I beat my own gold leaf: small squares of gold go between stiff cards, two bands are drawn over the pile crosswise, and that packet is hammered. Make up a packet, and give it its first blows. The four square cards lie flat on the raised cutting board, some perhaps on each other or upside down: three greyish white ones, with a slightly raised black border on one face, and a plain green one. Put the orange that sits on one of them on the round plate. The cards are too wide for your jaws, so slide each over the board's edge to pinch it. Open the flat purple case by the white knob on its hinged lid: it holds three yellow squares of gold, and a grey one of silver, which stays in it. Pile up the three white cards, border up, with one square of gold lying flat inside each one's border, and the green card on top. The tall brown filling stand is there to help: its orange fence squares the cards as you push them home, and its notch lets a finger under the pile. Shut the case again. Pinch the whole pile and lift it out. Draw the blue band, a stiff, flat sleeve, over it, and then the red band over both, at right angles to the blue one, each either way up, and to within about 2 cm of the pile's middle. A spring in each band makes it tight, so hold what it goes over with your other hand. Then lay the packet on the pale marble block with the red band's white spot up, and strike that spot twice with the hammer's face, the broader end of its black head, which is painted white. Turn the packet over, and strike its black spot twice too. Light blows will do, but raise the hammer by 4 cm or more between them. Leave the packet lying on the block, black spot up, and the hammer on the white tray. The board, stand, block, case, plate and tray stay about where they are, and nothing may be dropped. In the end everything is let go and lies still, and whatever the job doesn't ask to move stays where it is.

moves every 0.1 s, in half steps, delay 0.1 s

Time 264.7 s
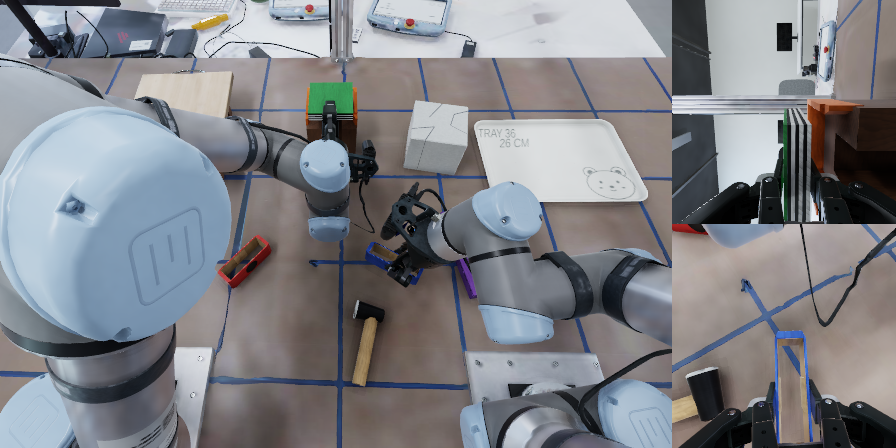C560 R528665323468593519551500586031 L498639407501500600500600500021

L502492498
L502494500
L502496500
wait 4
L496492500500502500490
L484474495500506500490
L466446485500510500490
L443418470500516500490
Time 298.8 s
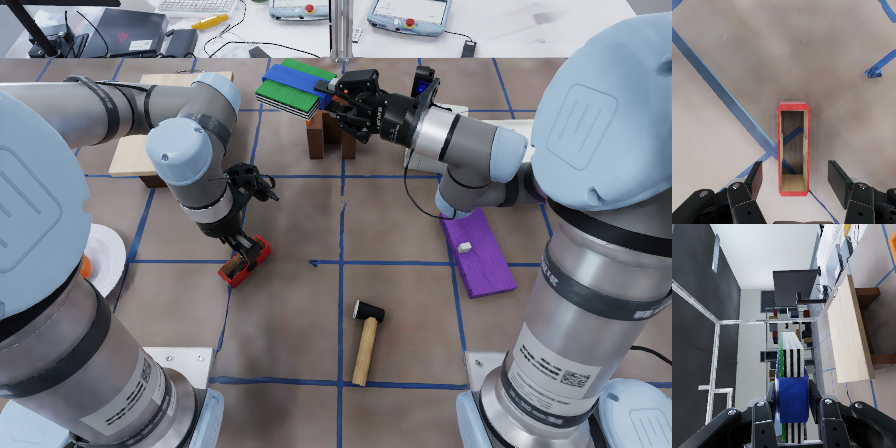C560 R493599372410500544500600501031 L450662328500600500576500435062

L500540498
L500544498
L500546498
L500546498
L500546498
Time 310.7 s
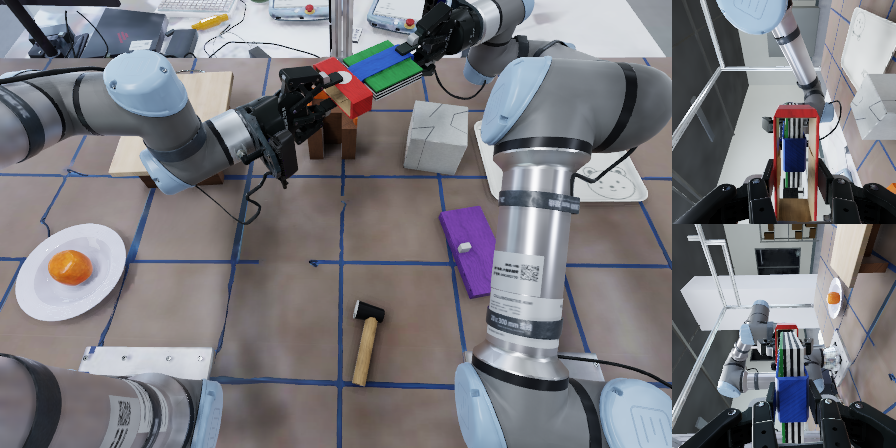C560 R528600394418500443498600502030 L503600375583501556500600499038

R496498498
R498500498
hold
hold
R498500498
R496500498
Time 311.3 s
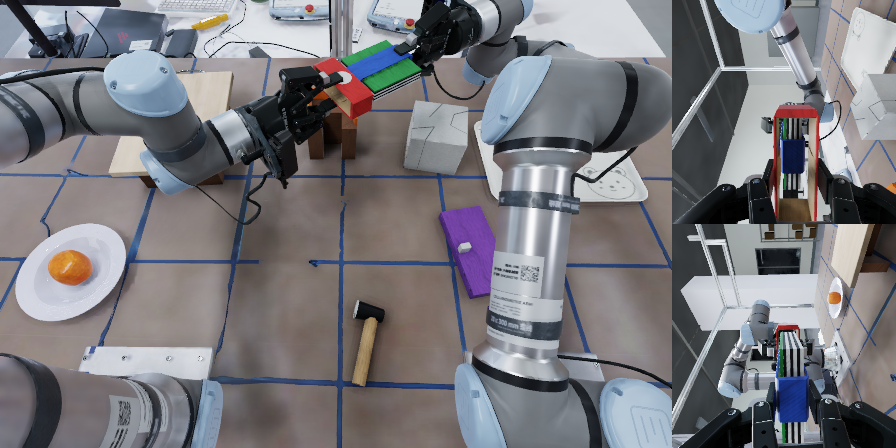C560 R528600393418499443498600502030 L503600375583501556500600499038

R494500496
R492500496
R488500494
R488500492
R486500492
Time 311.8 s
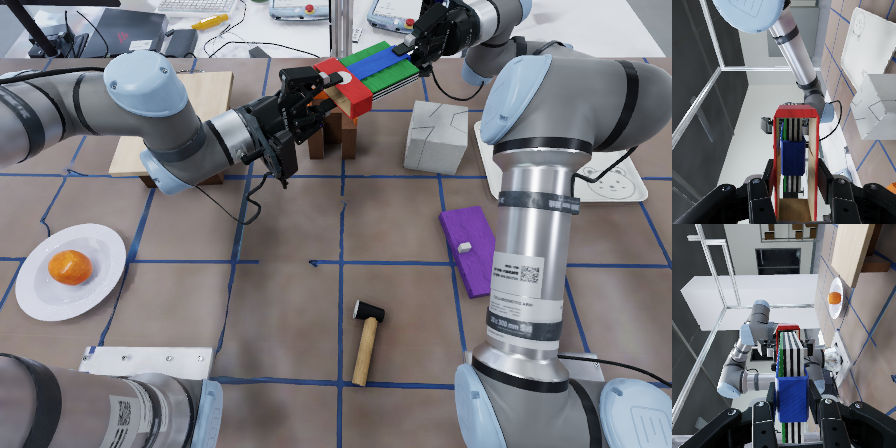C560 R527600393418499443498600502030 L503600375583501556500600499038

R486500490
R484500489
R484500489
R482500487
R478500485
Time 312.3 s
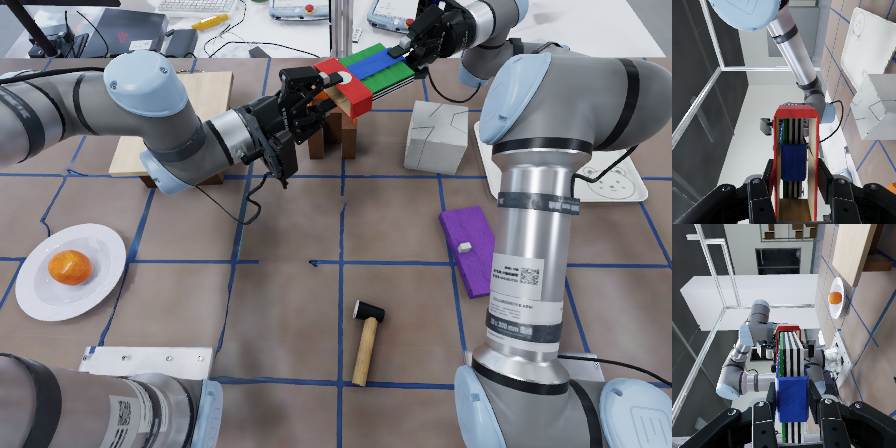C560 R525600391418499443498600502030 L503600375583501556500600499038

R477498483
R473498481
R471498481
R471500481
R476500485
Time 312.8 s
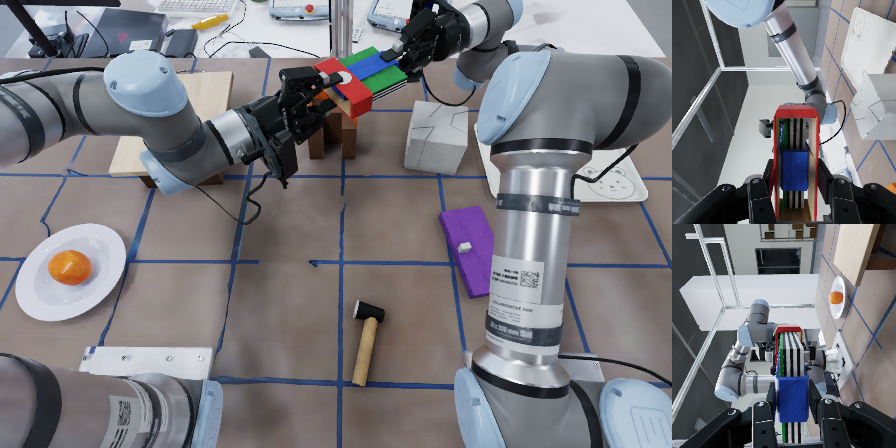C560 R521600388418499443498600502030 L503600375583501556500600499038

R478500485
R478500485
R480500487
R480500487
R482500487
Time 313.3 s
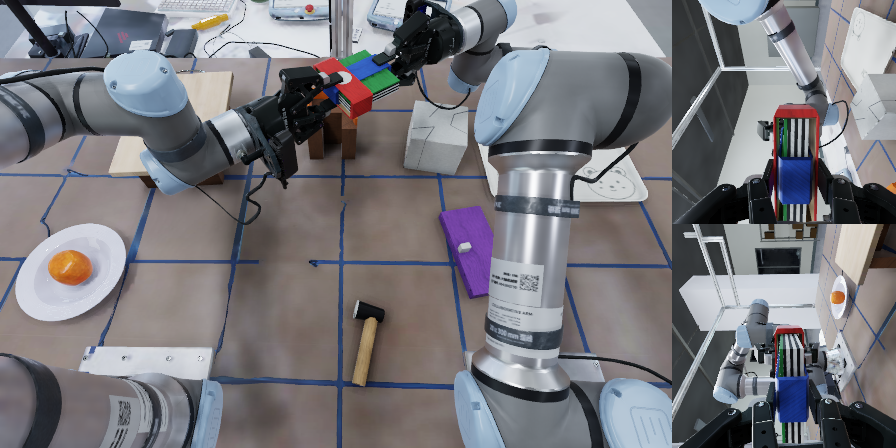C560 R518600386418499443498600502030 L503600375583501556500600499038

R482500487
R484500489
R486500492
R486500492
R488500492
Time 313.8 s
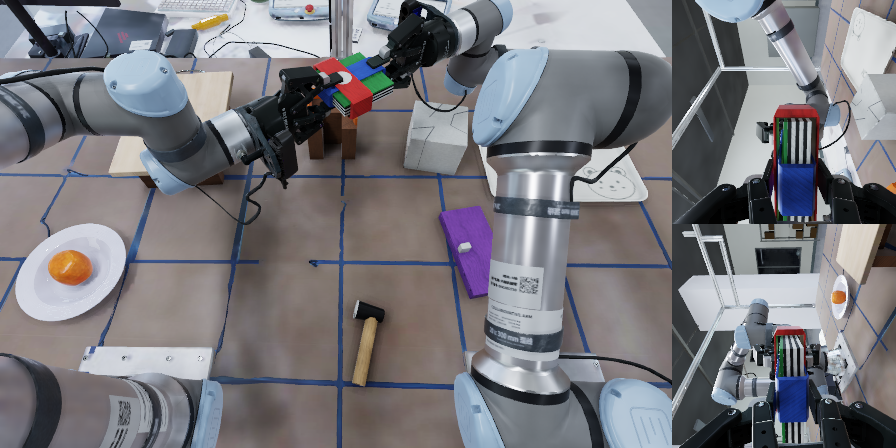C560 R515600385418499443498600502030 L503600375583501556500600499038

R488500492
R488500494
R490500494
R490500494
R492500496
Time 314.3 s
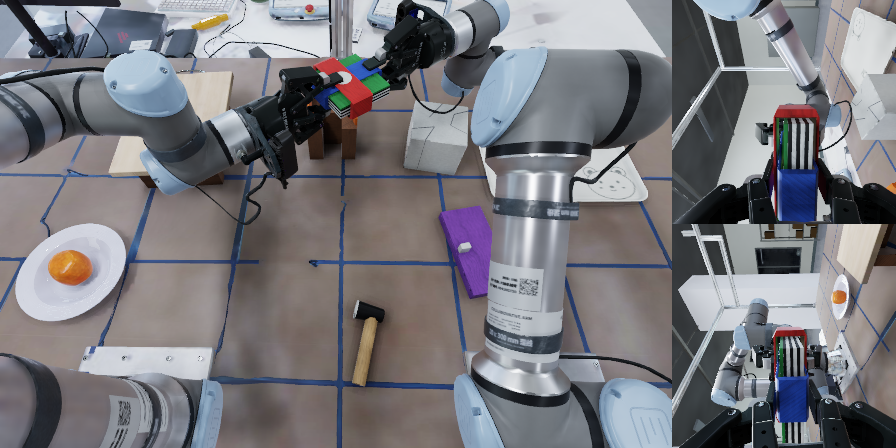C560 R513600383418499443498600502030 L503600375583501556500600499038

R492500496
R492500496
R492500496
R492500496
R494500496
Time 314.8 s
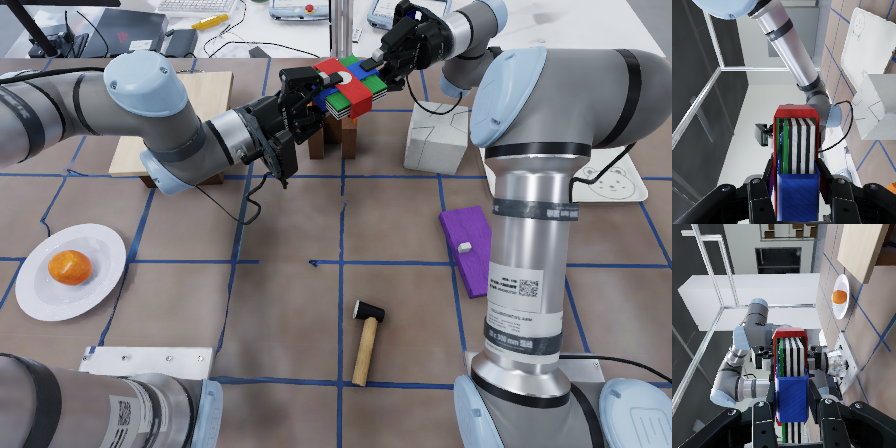C560 R512600383418499443498600502030 L503600375583501556500600499038

R494500496
R494500496
R494500496
R494500496
R494500496
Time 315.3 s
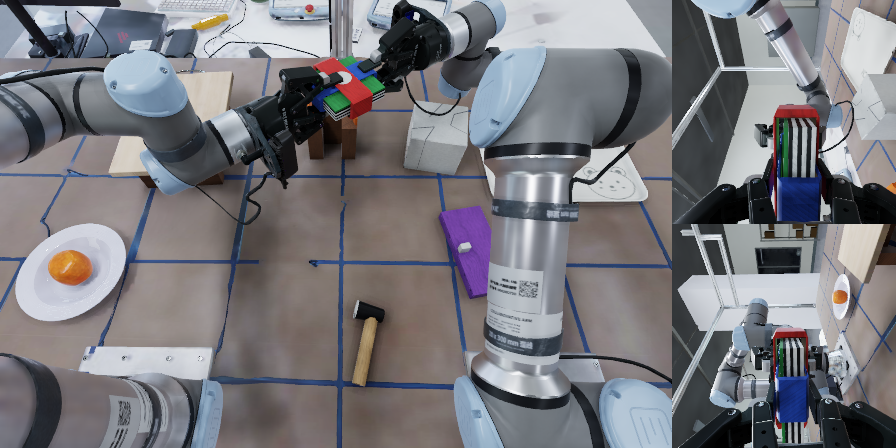C560 R511600382418499443498600502030 L503600375583501556500600499038

R496500498
hold
hold
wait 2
L500500500500500500524
L500500500500500500524
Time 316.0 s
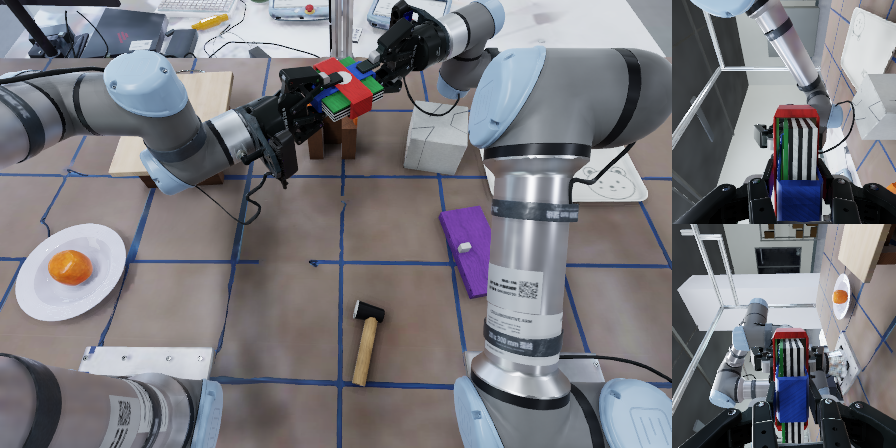C560 R511600382418499443498600502030 L503600375583501556500600499038

L500500500500500500524
L500500500500500500524
L500500500500500500522
L500500500500500500508
hold
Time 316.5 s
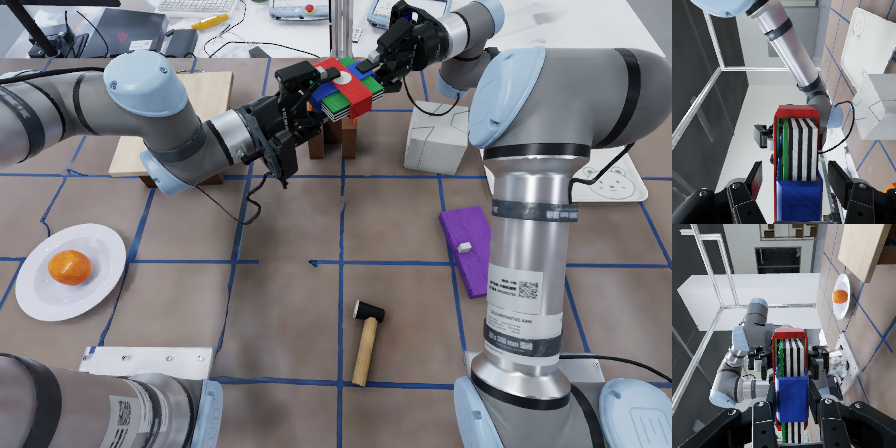C560 R511600382418500443498600502030 L503600375583501556500600499062

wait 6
L498500498
L496500498
L490500494
L486500492
L482500489502498500500
L482500489
L482500491
L484500491
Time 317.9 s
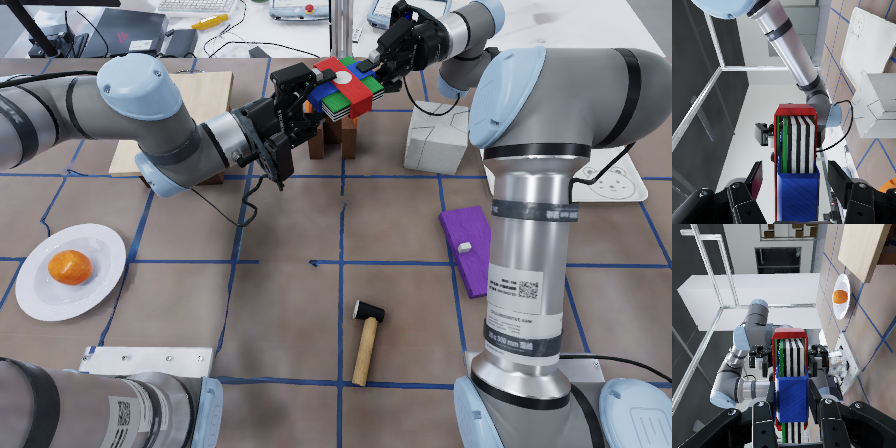C560 R511599382418499443498600502030 L501600374583500556500600499062

L486500492
L488500494
L490500494
L490500494
L490500496
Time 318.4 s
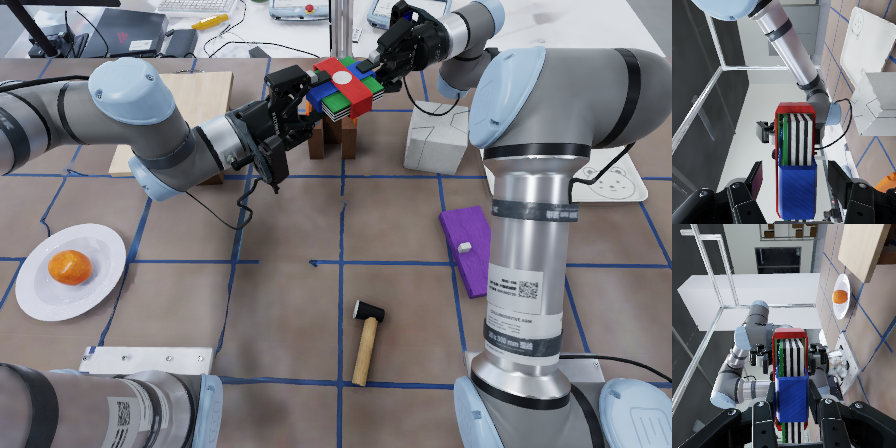C560 R511600382418499443498600502030 L499600373583500556500600500062

L492500496502498502500
L492500496
L492500496
L492500496
L492500496
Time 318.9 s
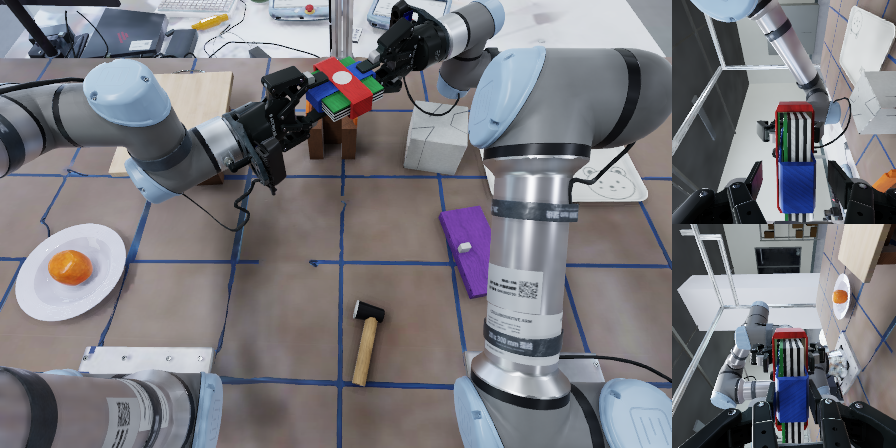C560 R511600382418499443498600502030 L498600373582500557499600501062

L492500496
L492500494
L494500496
L496500498
hold
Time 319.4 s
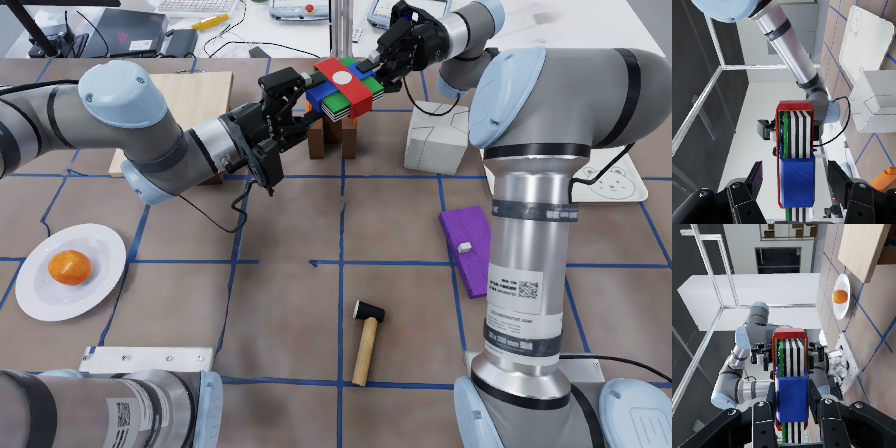C560 R511600382418499443498600502030 L497600372582500557499600501062

L500502500
L502502502
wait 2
L502502502500500500460
L502500502500500500460
L502500502500500500460
hold
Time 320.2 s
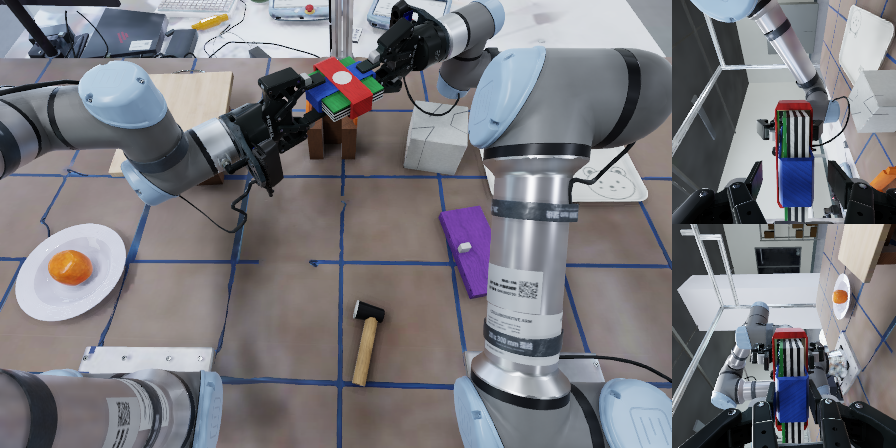C560 R511600382418499443498600502030 L497600372582501557499600501057

L502500500500500500460
L500500500500500500462
L500500500500500500470
L500500500500500500470
L500500500500500500470
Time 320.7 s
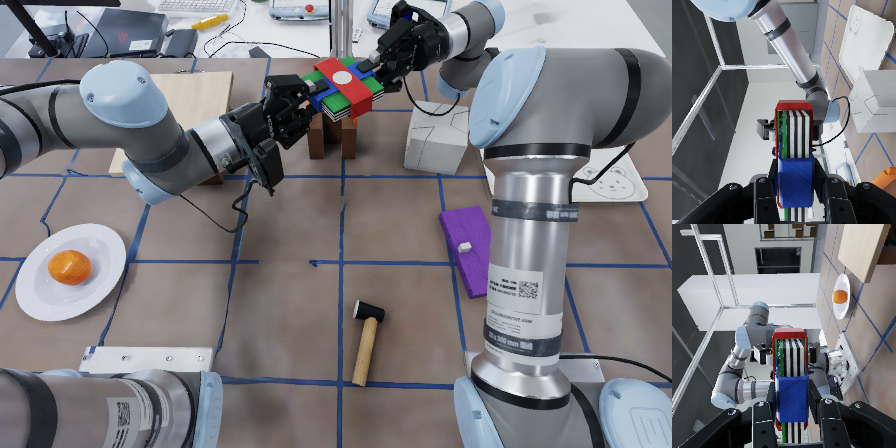C560 R511600382418499443498600502030 L497600372582501557499600501030

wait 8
R500500498500498500532
R500500498500498500532
R500500498500498500532
R498498498500498500532
R498498500500500500530
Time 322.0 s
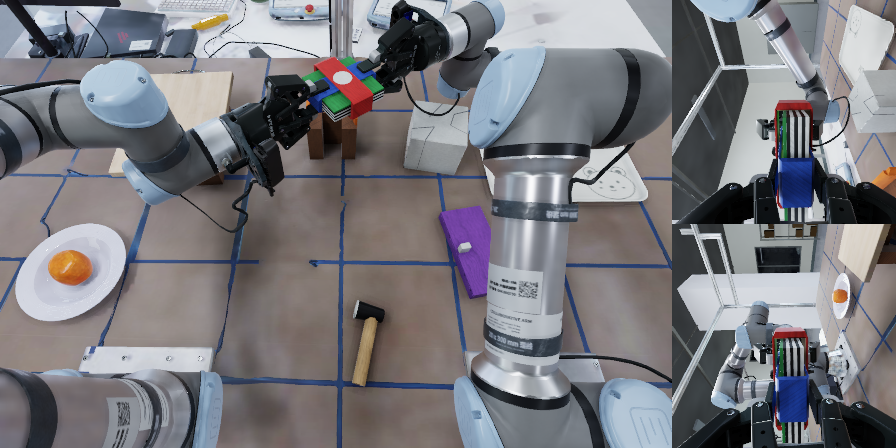C560 R511600382418499442498600502039 L497600372582501557499600501030

R500500502500500500516
hold
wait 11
R519500517
R566500552
R615500582
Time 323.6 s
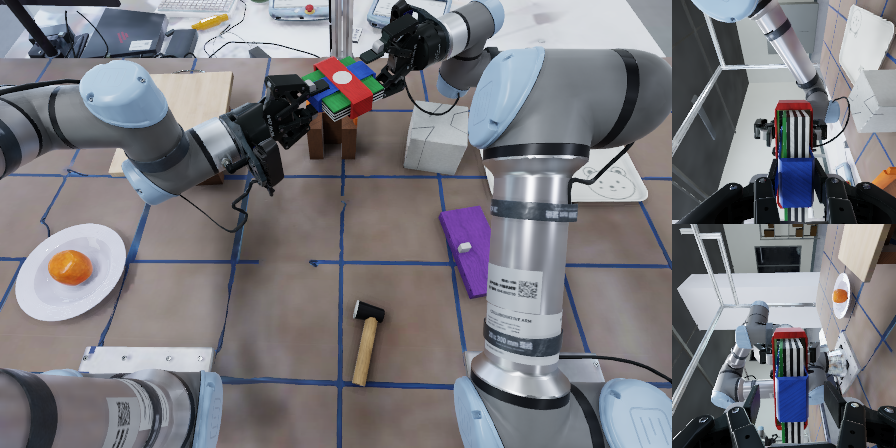C560 R511600382418500442498600502062 L497600372582501557499600501030

R629498588
R606498569
R571498544
R539500523
R520500511
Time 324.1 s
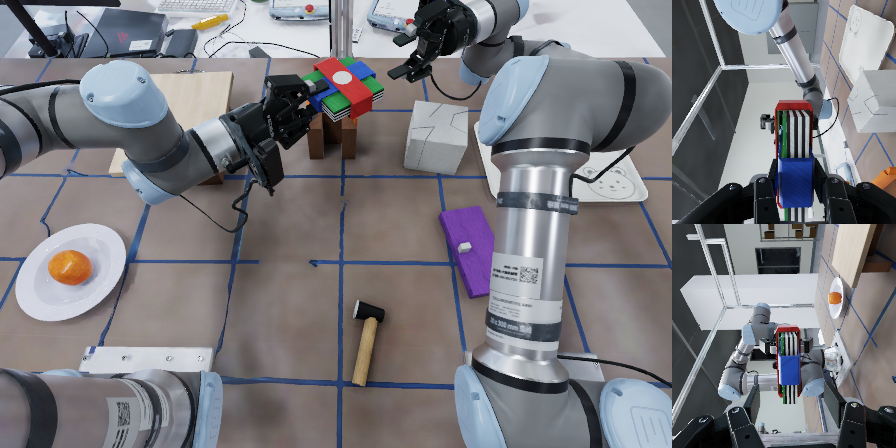C560 R526599393418500442498600502062 L497600372582501557499600501030

R508500504
hold
R494500496
R492500496
R492500496
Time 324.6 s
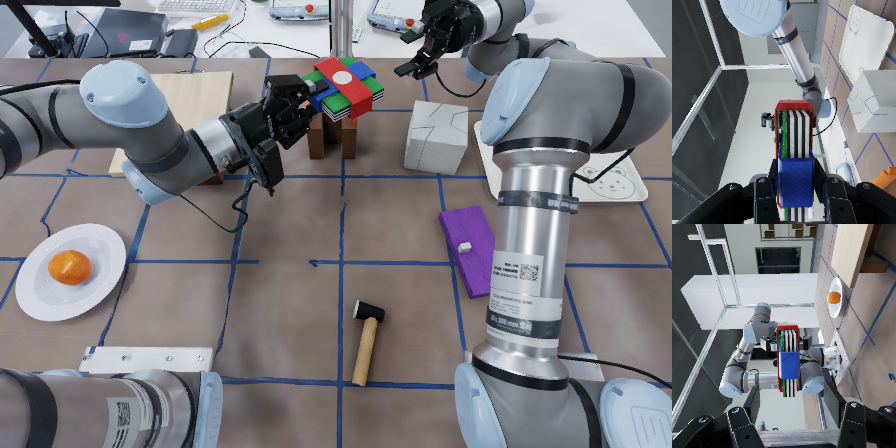C560 R529599394418499442498600502062 L497600372582501557499600501030

R492500496
R494498496
R498498498
hold
hold
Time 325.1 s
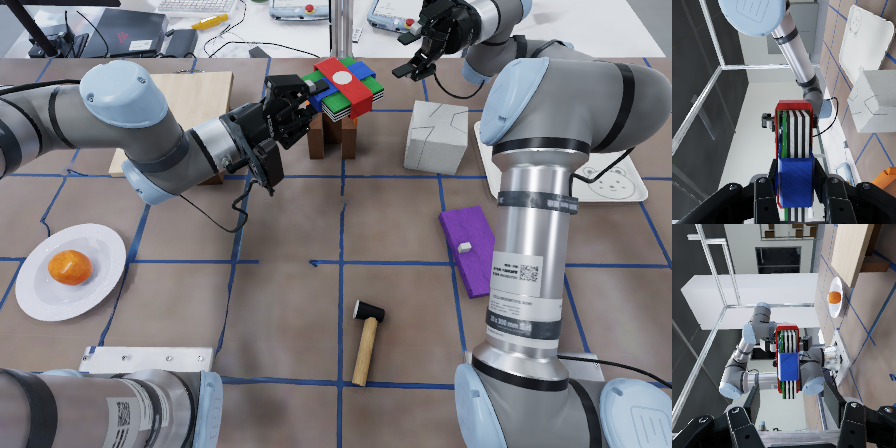C560 R528600394418499442498600502062 L497600372582501557499600501030

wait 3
R500498502
R494494508500504500500
R486488514498510500500
R473480523494518502500
R463472533492526502500
R453466543490534502500
R446460554488542502500
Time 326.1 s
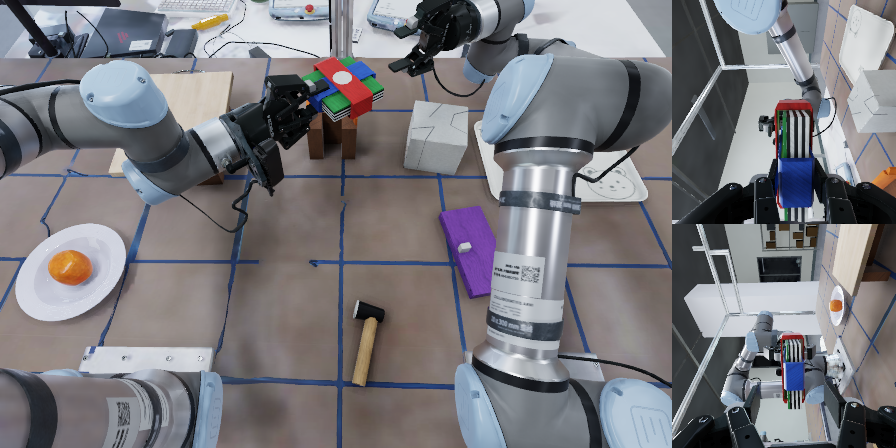C560 R525597396415498448498600501062 L497600372582501557499600501030

R440458564486550500500
R440458572484556499500
R441462580482562497500
R445470586480568495500
R455480591478572493500
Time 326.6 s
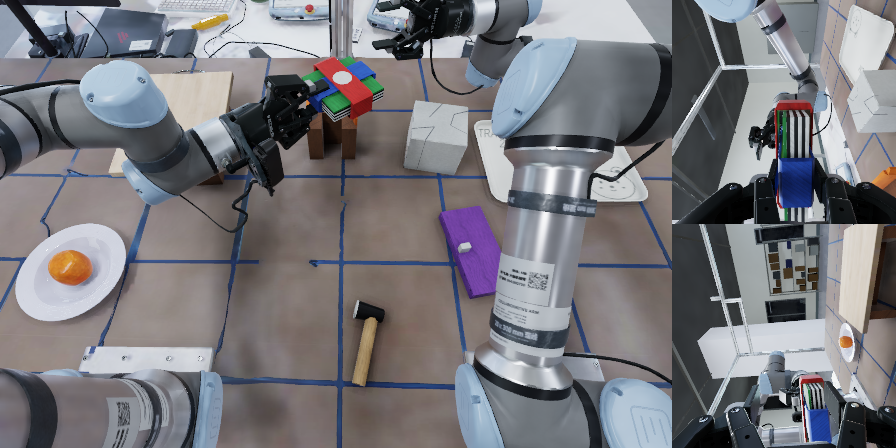C560 R517591406404496472497600494062 L497600372582501557499600501030

R467492593476578489500
R481506591476580485500
R497522586475582481500
R516540577473584479500
R534558563473586475500
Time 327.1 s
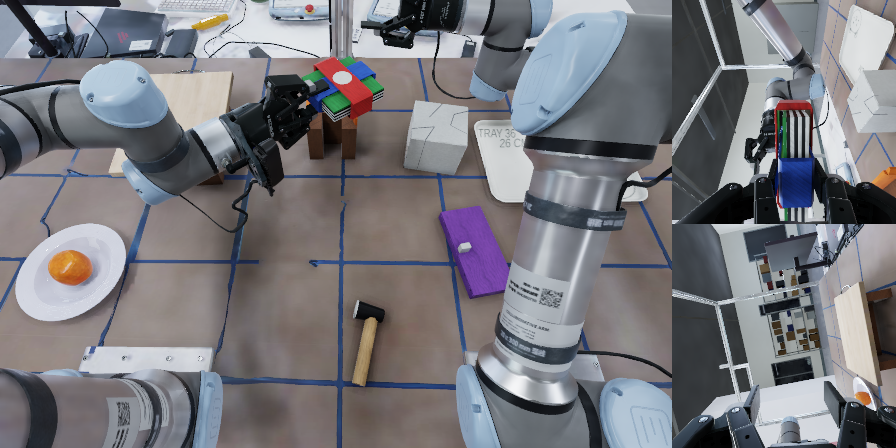C560 R512589420401500512498599483062 L497600372582501557499600501030

R555576548471586471500
R573592528469586467500
R592606507469584463500
R609618483467582459500
R621628460467580455500
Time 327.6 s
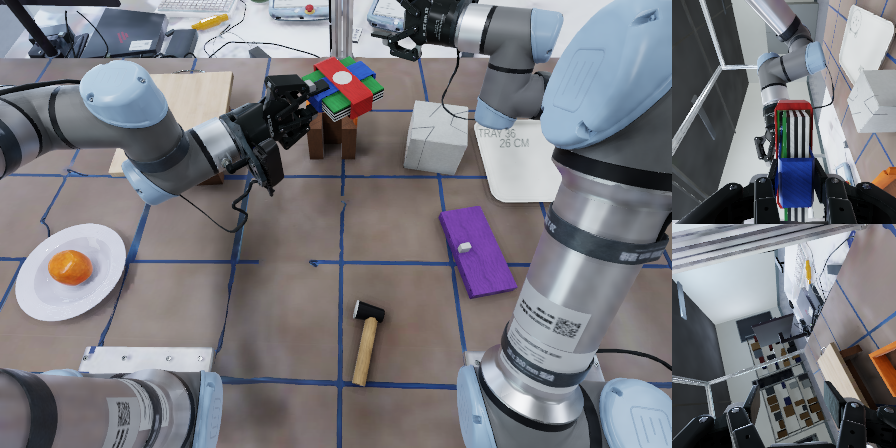C560 R521600427417519553502595469062 L497600372582501557499600501030

R634634434467576453500
R643638413468572451500
R650636391468568451500
R652634373468564451500
R653626357468560451500
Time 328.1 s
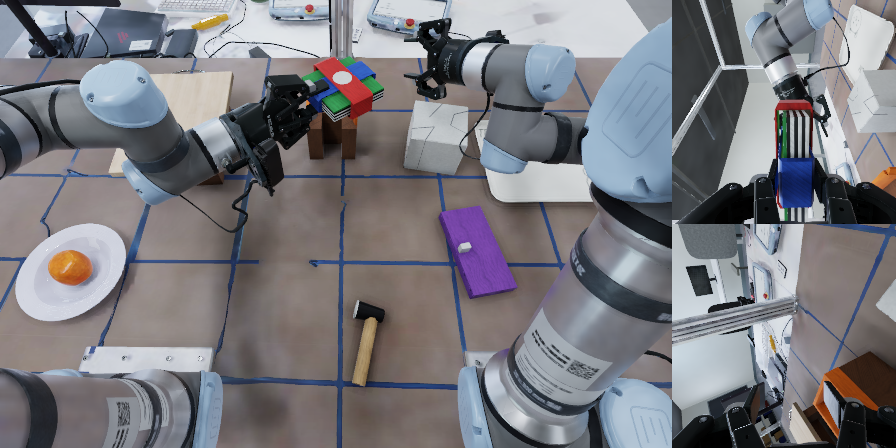C560 R541619418451546574508587452062 L497600372582501557499600501030

R649618347470556451500
R643608340470552451500
R635596340471546455500
R623586344473540457500
R611572353477536461500
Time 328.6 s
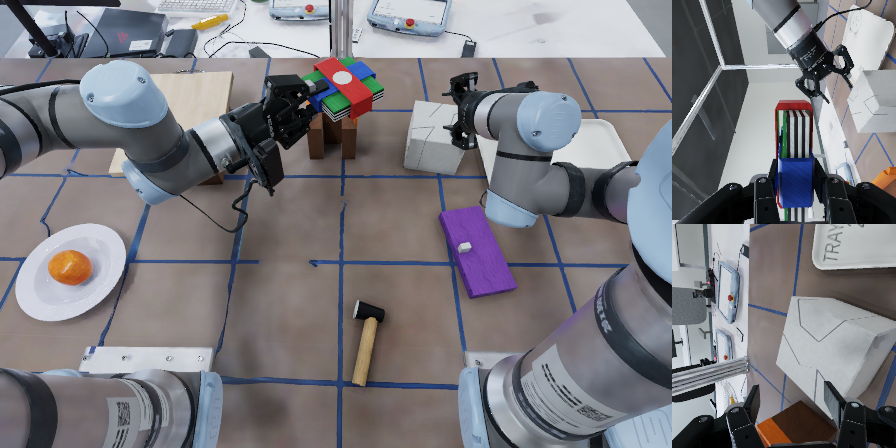C560 R563636397487565575512576436062 L497600372582501557499600501030

R596562367479530465500
R580550384483524471500
R563538406485520477500
R544528429489514484500
R527518455492508490500
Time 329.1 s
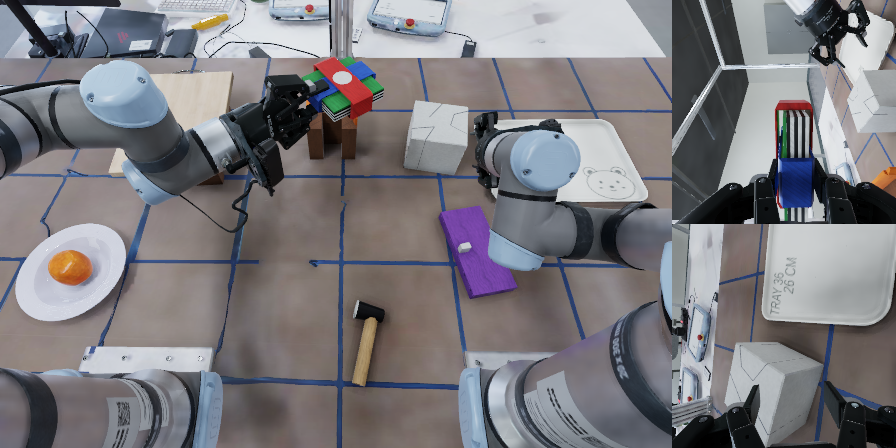C560 R577644378510573568514567427062 L497600372582501557499600501030

R515512472496504494500
R507508484
R502506490
R502504494
R500504496
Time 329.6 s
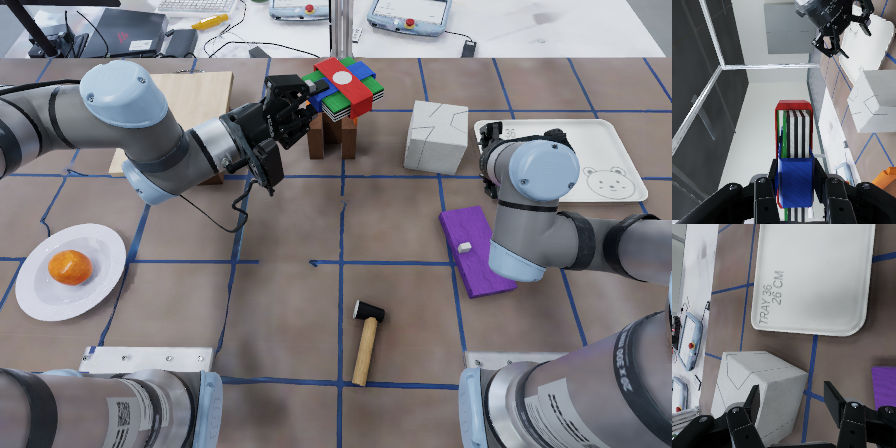C560 R579646374514574566514564425062 L497600372582501557499600501030

hold
hold
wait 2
R492504498498498500500
R468510489494494498500
R435520474490486496500
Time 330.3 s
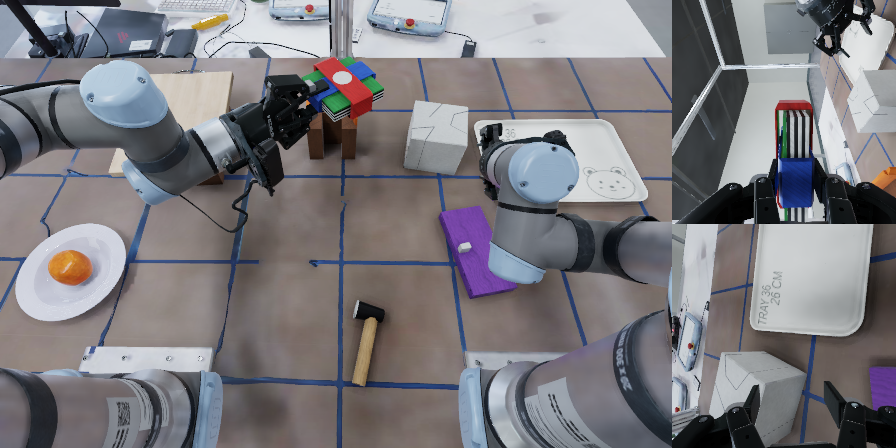C560 R579646373514574566514564425062 L497600372582501557499600501030

R393532453482476491500
R356542429476466487500
R323552400473458483500
R302556372469448477500
R291560339467440471500
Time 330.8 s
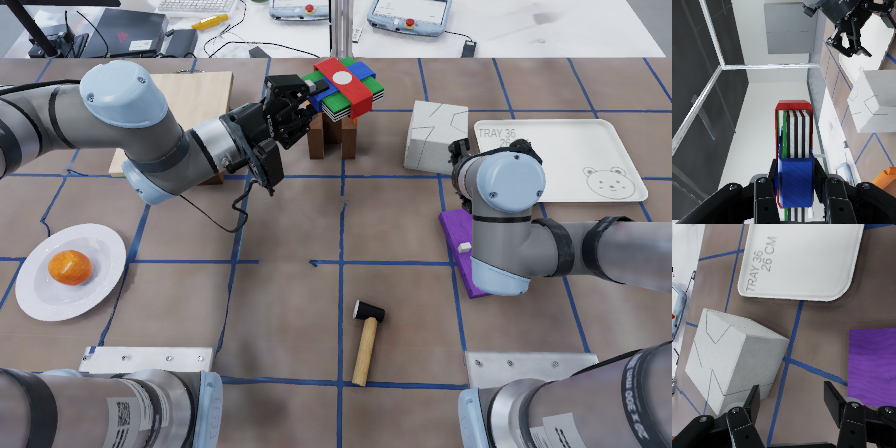C560 R562652365510579560527556422062 L497600372582501557499600501030

R340546369475452477500
R345544347475448471500
R351544327477442467500
R352544297477434459500
R387534334483446467500
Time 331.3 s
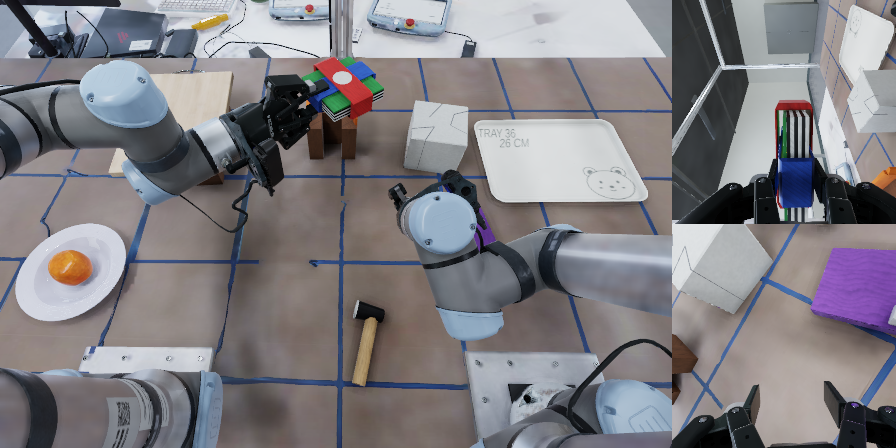C560 R536660343506587550556538426062 L497600372582501557499600501030

R400532321485444464500
R416528315489442462500
R426524304491436458500
R438520302493434456500
R454516314497436458500
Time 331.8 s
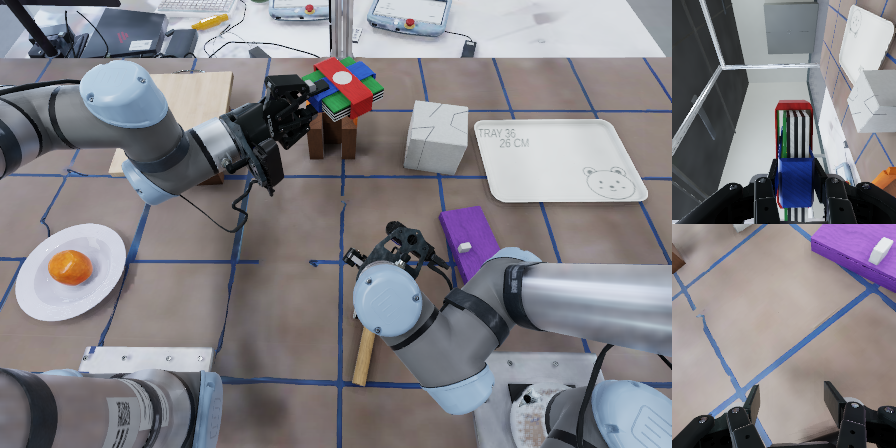C560 R520665315509589545582519446062 L497600372582501557499600501030

R469510337499442462500
R482506367501452470500
R491504404501466478500
R496502438500478486500
R497500464500488492500
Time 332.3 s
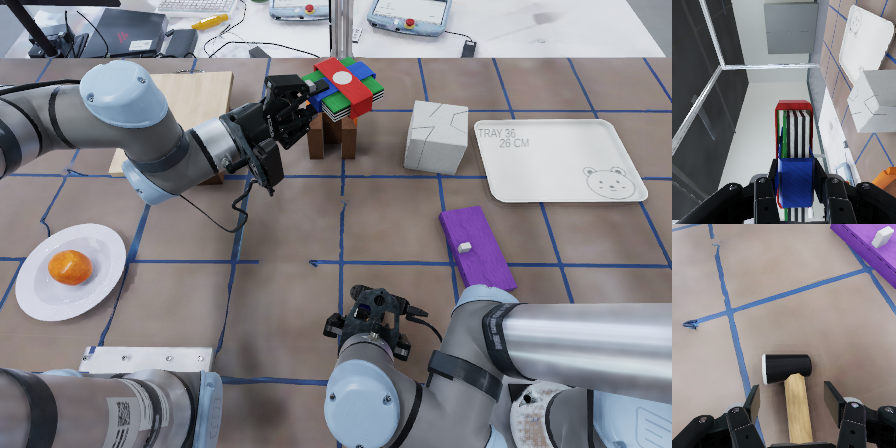C560 R515667292512587547596502471062 L497600372582501557499600501030

R499498482500494496500
R498498492
R498498498
hold
hold
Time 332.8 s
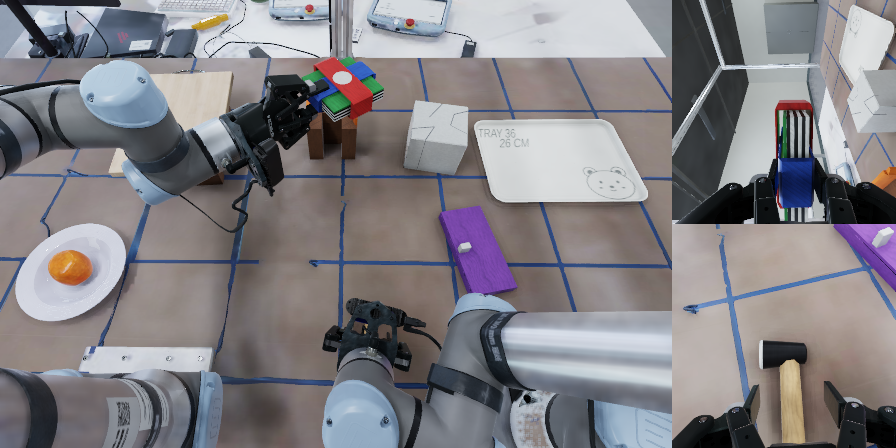C560 R515667288513587548597500475062 L497600372582501557499600501030

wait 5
R502504500500500500494
R502506500500500500494
R502516500500502500494
R504526500
R506534502
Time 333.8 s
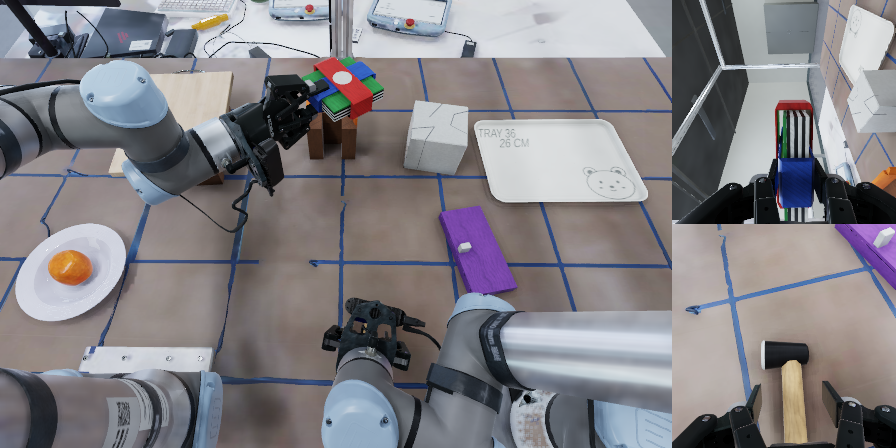C560 R515667289513587548597500475058 L497600372582501557499600501030

R506538504
R506542506
R506542506
R506540506
R506536506
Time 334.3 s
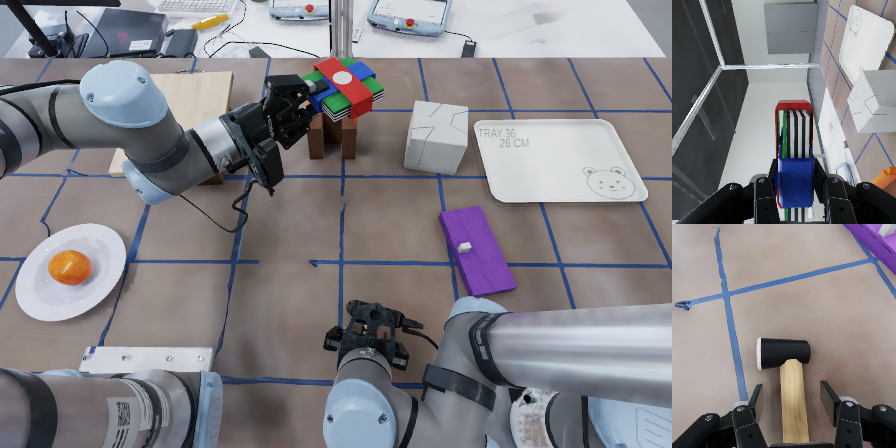C560 R515673289513587548597500474056 L497600372582501557499600501030

R504528504
R504522504
R502514502
R502510500
R502506500500500500460
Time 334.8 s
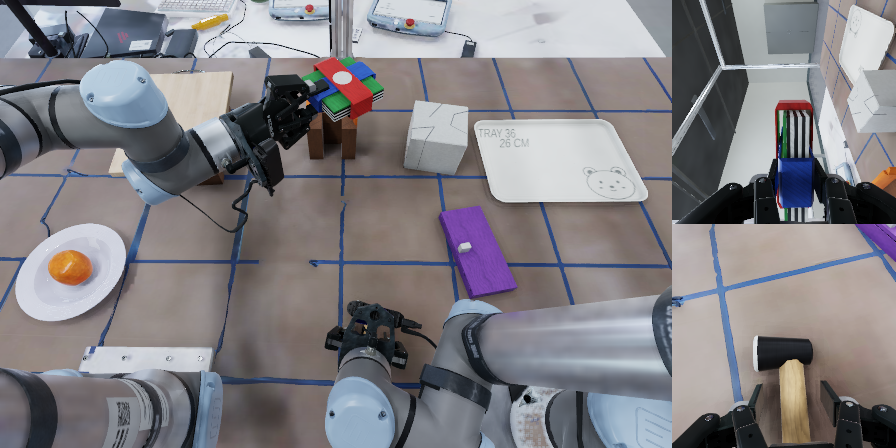C560 R515676290513587548596500474056 L497600372582501557499600501030

R502504498500500500460
R502504498500500500460
R502504498
R502502498500500500460
R500502500500500500466
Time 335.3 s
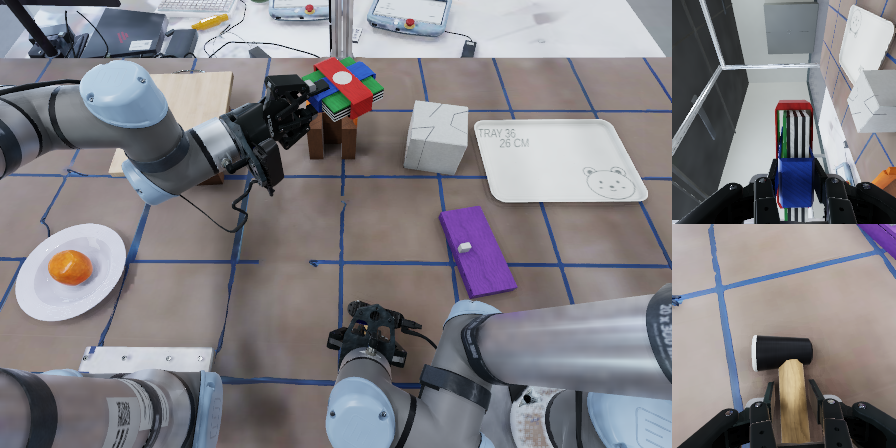C560 R516677290513587548596500474030 L497600372582501557499600501030

R500500500500500500475
R500500500500500498475
R500500500500500498475
hold
hold
hold
